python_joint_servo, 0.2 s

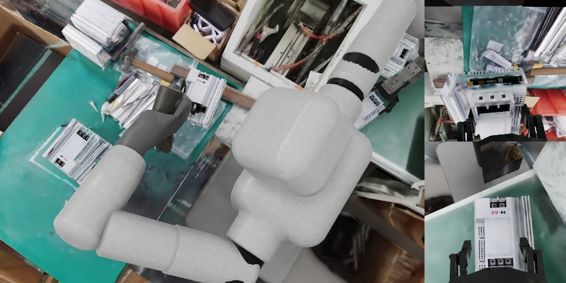R joints -12 77 -119 -59 -10 -59 -56, -149 -468 105, 20 57 -79, 94 -35 -1, 71. L joints -113 17 120 -107 70 -43 -3, 330 -67 314, 7 -34 -94, 98 20 0, 67. Camera 71 205 1414, 13 -19 -97, -84 -55 0
right.servo_j([-0.217, 1.345, -2.069, -1.031, -0.174, -1.038, -0.974])
right.gripper.move(0.071)
left.servo_j([-1.972, 0.297, 2.089, -1.868, 1.222, -0.747, -0.061])
left.gripper.move(0.067)

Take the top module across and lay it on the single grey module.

right.gripper.move(0.072)
left.servo_j([-1.977, 0.301, 2.077, -1.905, 1.284, -0.797, -0.016])
left.gripper.move(0.026)
